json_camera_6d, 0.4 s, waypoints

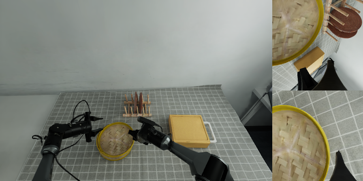R 24 264 793, -9 42 90, 94 34 -6, 32. L -188 176 753, 62 0 79, -4 -100 4, 46. Camera 890, -3 -70 -71
{"right": {"position": [0.024, 0.264, 0.793], "rotation": [0.336, -0.842, 0.422, 0.938, 0.342, -0.065], "gripper": 0.032}, "left": {"position": [-0.188, 0.176, 0.753], "rotation": [-0.787, 0.051, 0.614, -0.037, -0.999, 0.035], "gripper": 0.046}}

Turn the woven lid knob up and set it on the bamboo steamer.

{"right": {"position": [-0.017, 0.291, 0.774], "rotation": [0.541, -0.711, 0.448, 0.823, 0.557, -0.111], "gripper": 0.050}, "left": {"position": [-0.188, 0.176, 0.753], "rotation": [-0.787, 0.051, 0.614, -0.037, -0.999, 0.035], "gripper": 0.046}}
